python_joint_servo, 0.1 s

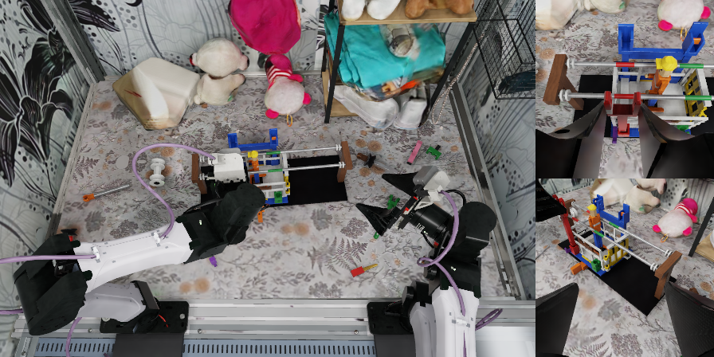R joints -15 25 17 9 -62 1, 217 -207 231, 67 74 1, 74 -67 0, 89. L joints -59 75 42 2 -59 -29, 285 101 182, 97 9 -24, 9 -100 0, 32. Camera -157 -10 963, 49 3 -87, 1 -100 -3
right.servo_j([-0.266, 0.439, 0.300, 0.160, -1.088, 0.022])
right.gripper.move(0.089)
left.servo_j([-1.033, 1.306, 0.729, 0.039, -1.037, -0.500])
left.gripper.move(0.032)

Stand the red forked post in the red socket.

right.gripper.move(0.090)
left.servo_j([-1.037, 1.312, 0.714, 0.063, -1.033, -0.500])
left.gripper.move(0.000)
